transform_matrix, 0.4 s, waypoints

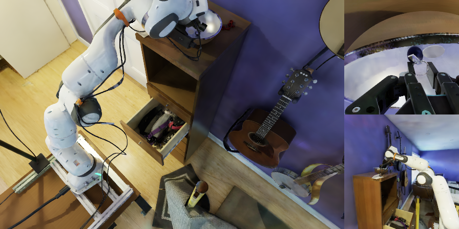R 745 -101 646, 61 4 -79, -6 100 0, 22. Camera 108 -554 1327, 33 31 -89, 69 -72 0
matrix: -0.792 -0.061 0.607 0.745 -0.047 0.998 0.039 -0.101 -0.609 0.002 -0.793 0.646; gripper: 0.022

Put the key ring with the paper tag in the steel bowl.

matrix: -0.784 -0.071 0.617 0.753 -0.056 0.997 0.043 -0.097 -0.619 -0.002 -0.786 0.644; gripper: 0.000
